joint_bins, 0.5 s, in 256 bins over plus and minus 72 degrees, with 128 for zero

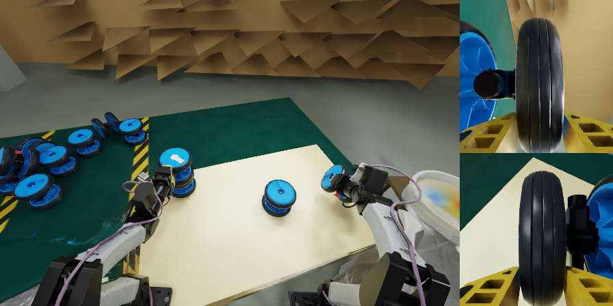R joints -22 80 59 -19 -11 16, 388 -431 202, 77 -10 -63, -38 -86 -33, 33. L joints -7 72 28 40 -1 -91, 392 265 231, 99 -10 -7, 7 1 100, 33. Camera -71 19 842, 68 1 -73, 3 -100 2

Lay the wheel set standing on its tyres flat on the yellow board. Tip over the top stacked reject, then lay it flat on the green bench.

86 109 89 174 70 179 0 128 128 128 129 128 128 0
